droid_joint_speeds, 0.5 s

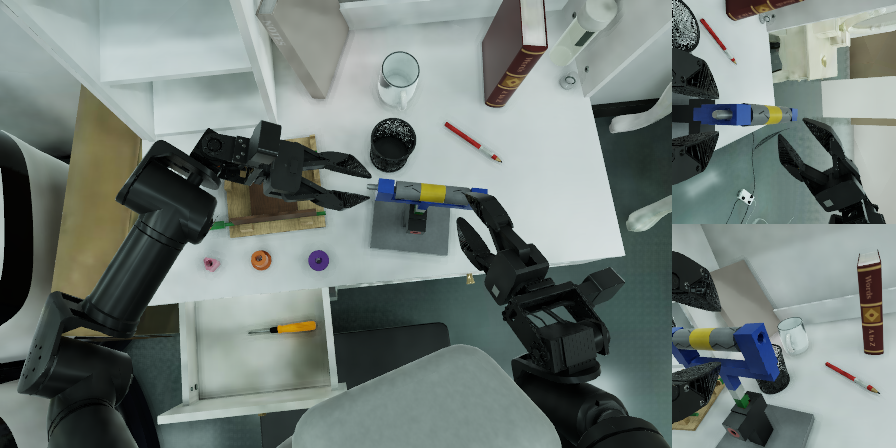R joints 42 -17 0 -158 -113 -12 -45, 358 -184 251, 84 25 -49, -52 11 -84, 52. L joints -39 36 -43 -94 29 16 -68, 418 -29 230, -19 -92 -34, -98 20 0, 32. Camera 201 41 1003, 20 -2 -98, -10 -99 0

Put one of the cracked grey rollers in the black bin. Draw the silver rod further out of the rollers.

[-0.09, -0.04, 0.06, 0.06, 0.01, -0.06, 0.01, 0.43, 0.00, -0.01, -0.01, -0.01, -0.01, 0.01, 0.01, 0.66]
